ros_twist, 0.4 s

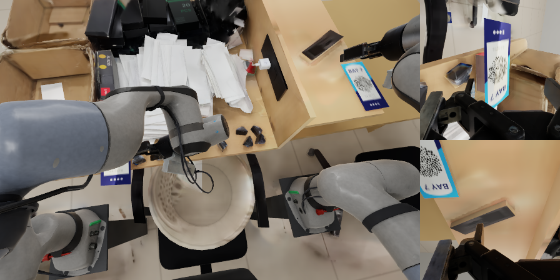R 349 -507 395, 48 -1 -87, -1 100 -2, 88. L 208 183 136, -1 83 -55, 0 55 83, 87. Camera -12 0 852, 33 -9 -94, -15 -99 5

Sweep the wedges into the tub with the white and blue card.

right_twist: {linear: {x: 0.000, y: 0.000, z: 0.000}, angular: {x: 0.00, y: 0.00, z: 0.00}}
right_gripper: {position: 0.088}
left_twist: {linear: {x: -0.075, y: 0.041, z: -0.097}, angular: {x: 0.65, y: -0.08, z: -0.22}}
left_gripper: {position: 0.055}
